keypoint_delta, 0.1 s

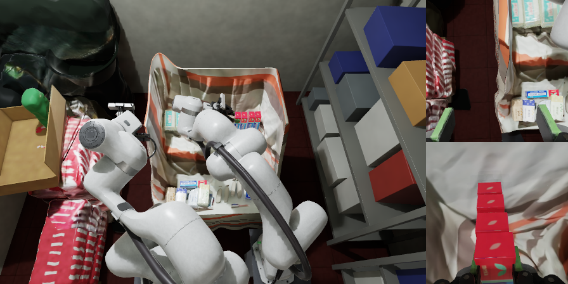R 142 1122 758, 93 38 1, 2 -2 -100, 35. L -291 848 477, -1 88 47, 100 0 2, 91. Camera 1240, 1 88 48, 100 -1 0

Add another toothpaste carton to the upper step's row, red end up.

R496497503502497470501499539 L500500500500500500500500500
